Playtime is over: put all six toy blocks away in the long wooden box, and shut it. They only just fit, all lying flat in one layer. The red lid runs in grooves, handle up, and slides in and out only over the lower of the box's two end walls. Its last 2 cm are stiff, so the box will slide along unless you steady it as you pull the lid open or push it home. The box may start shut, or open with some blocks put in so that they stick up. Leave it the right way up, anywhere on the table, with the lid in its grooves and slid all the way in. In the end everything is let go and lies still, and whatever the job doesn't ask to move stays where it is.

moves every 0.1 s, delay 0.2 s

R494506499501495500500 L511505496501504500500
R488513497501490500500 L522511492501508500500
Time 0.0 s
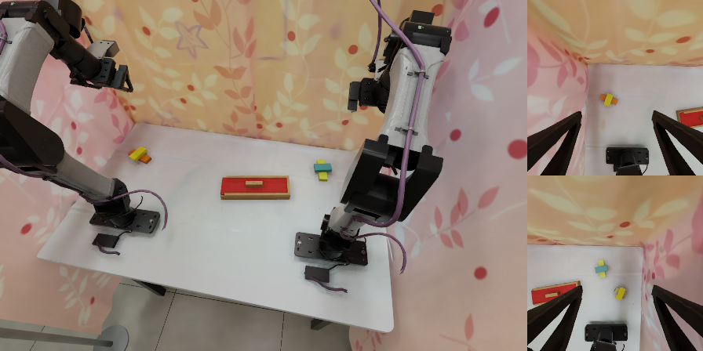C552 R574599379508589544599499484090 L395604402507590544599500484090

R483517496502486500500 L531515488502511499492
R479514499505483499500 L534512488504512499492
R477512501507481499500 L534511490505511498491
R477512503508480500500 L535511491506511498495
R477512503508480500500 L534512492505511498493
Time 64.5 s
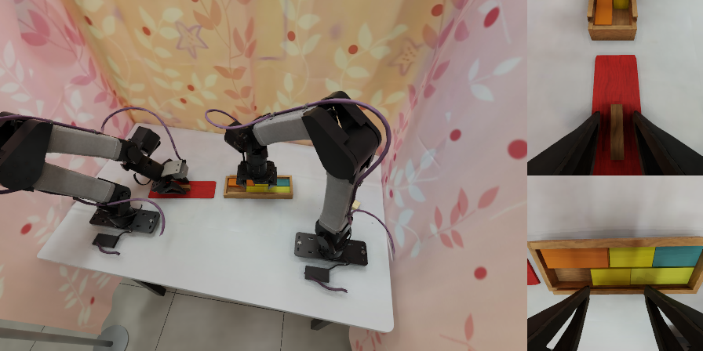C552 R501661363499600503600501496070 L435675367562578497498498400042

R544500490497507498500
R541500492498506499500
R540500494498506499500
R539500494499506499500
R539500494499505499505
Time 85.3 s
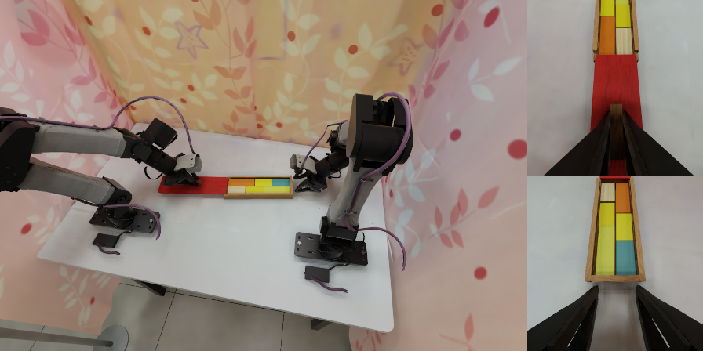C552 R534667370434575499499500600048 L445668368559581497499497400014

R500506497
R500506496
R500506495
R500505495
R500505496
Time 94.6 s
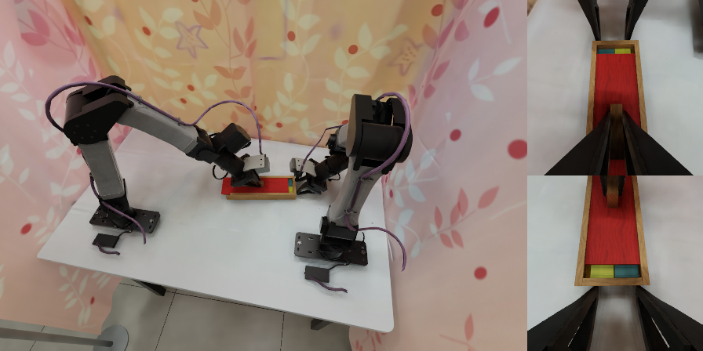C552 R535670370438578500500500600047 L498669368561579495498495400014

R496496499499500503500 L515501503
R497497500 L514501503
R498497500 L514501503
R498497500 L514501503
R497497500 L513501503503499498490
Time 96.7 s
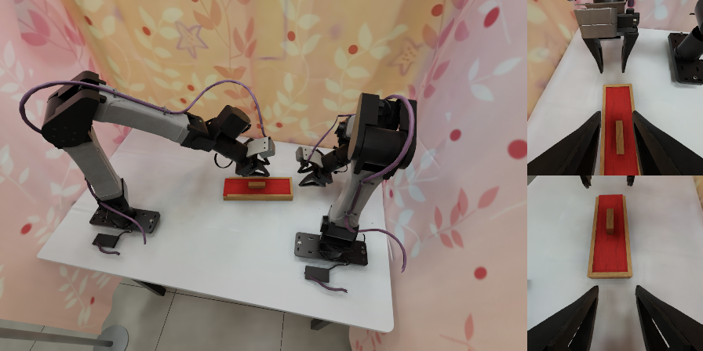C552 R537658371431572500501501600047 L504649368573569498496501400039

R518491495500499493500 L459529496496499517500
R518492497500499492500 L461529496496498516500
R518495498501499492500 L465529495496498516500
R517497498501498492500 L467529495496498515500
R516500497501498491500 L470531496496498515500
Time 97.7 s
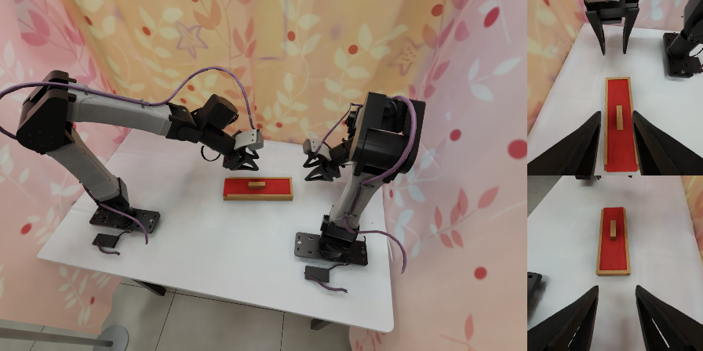C552 R540651370429570498500502600047 L497644369571570498496501400039

R514505500501499491500 L478528498497498512500
R511505499501499492500 L484519500498498509500
R508504499500499494500 L490513500499499506500
R504504499500499497500 L495507500500499504500
R502503500 L498505500
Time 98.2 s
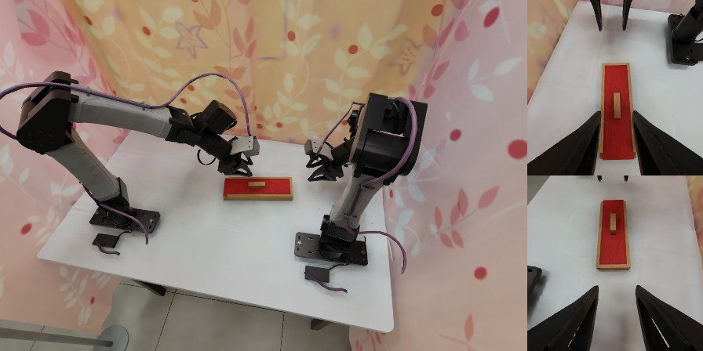C552 R543651370433574499500501600047 L491650368564576496497498400039

R501502501 L500503500
L501502499
L501501499
L501501499
L501501499
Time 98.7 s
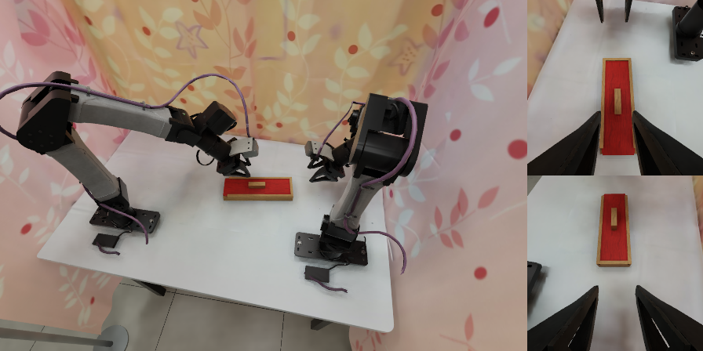C552 R544652369435576499499501600047 L490651368562578497498498400039

hold
hold
hold
hold
hold
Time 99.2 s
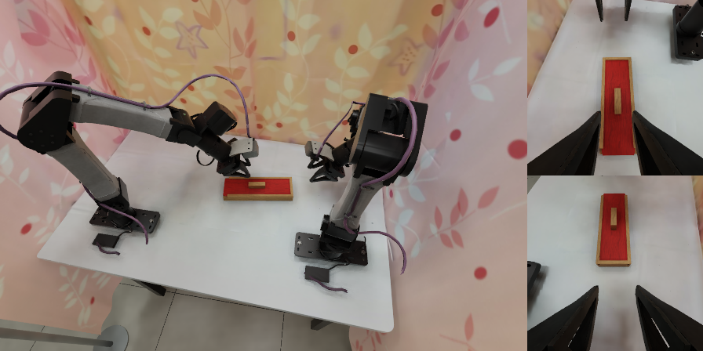C552 R544652370435576499499501600047 L490651368562578497498498400039

hold
hold
hold
hold
hold
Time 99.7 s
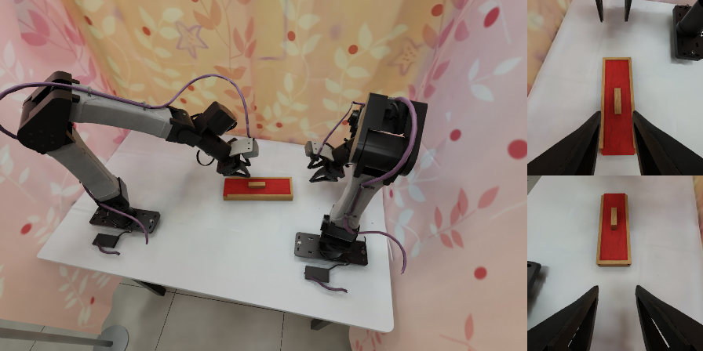C552 R544652369435576499499501600047 L490651368562578497498498400039

hold
hold
hold
hold
hold
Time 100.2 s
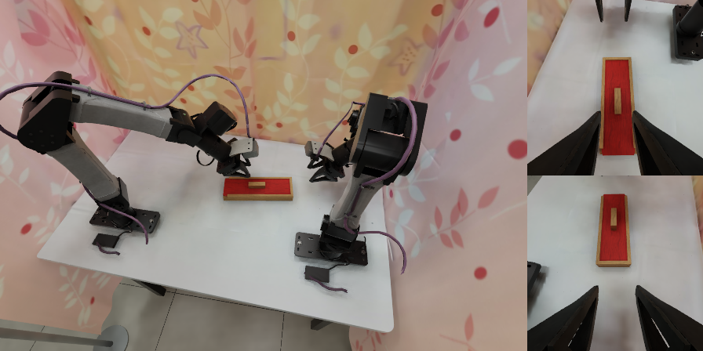C552 R544652370435576499499501600047 L490651368562578497498498400039

hold
hold
hold
hold
hold
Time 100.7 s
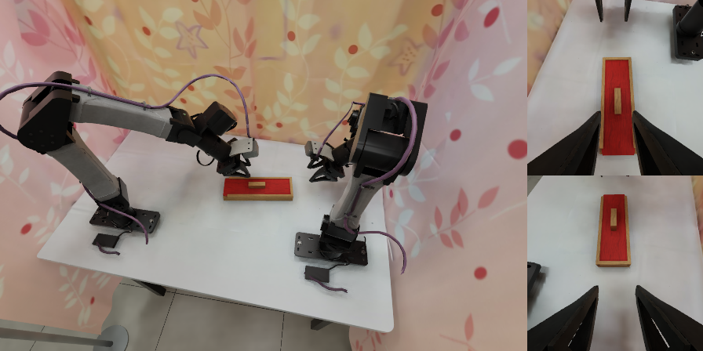C552 R543652370435576499499501600047 L490651368562578497498498400039

done
